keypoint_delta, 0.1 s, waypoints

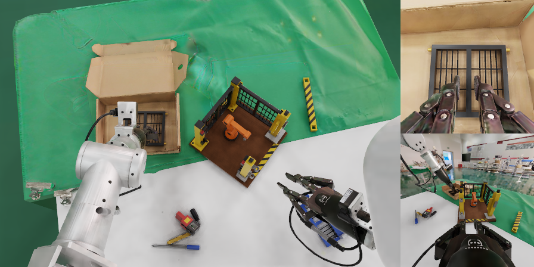R 226 881 172, -60 57 56, 68 0 74, 28. L -172 960 345, 0 87 49, 100 0 -1, 21. Camera 988, 0 94 33, 100 0 0

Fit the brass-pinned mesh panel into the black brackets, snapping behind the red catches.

R501501501496499495501499502 L500504504490500500510500500
